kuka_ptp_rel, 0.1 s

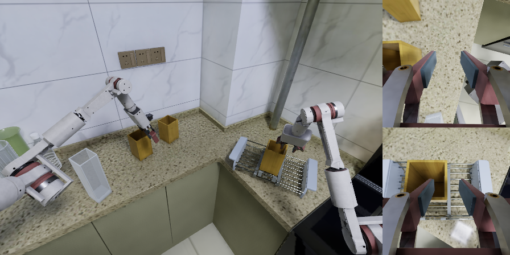R joints 146 -75 -102 -87 2 111 31, 705 -420 196, 49 -29 -82, -51 -86 1, 40. L joints -148 -84 133 -69 -46 91 4, 770 180 196, 21 -29 -93, -71 -70 6, 39. Torso joints 601. Base. Head 0 36. Camera 107 1 730, 81 0 -58, 0 -100 0

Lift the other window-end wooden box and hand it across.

R: GRIP(40.9)
L: PTP_REL {A1 -0.16, A2 0.92, A3 -0.95, A4 2.93, A5 0.39, A6 -2.35, A7 3.32}
L: GRIP(41.0)
